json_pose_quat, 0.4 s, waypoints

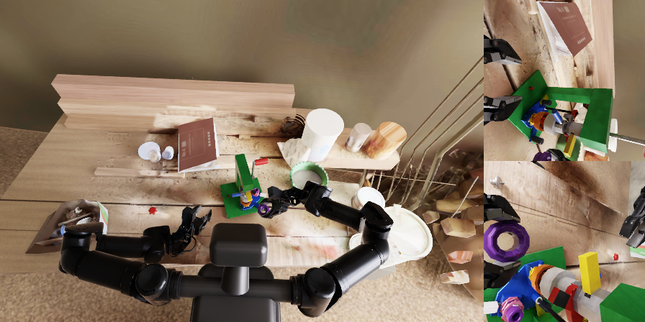R 391 -115 112, -9 70 -71, 99 11 -2, 56. L 352 160 171, 84 -34 -41, -38 -93 0, 47. Camera -110 -7 1276, 56 0 -83, 4 -100 2
{"right": {"position": [0.391, -0.115, 0.112], "rotation": [0.290, -0.618, -0.688, -0.247], "gripper": 0.056}, "left": {"position": [0.352, 0.160, 0.171], "rotation": [0.104, 0.826, -0.160, 0.531], "gripper": 0.047}}

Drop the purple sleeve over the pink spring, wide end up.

{"right": {"position": [0.445, -0.101, 0.112], "rotation": [0.296, -0.581, -0.721, -0.233], "gripper": 0.042}, "left": {"gripper": 0.048}}
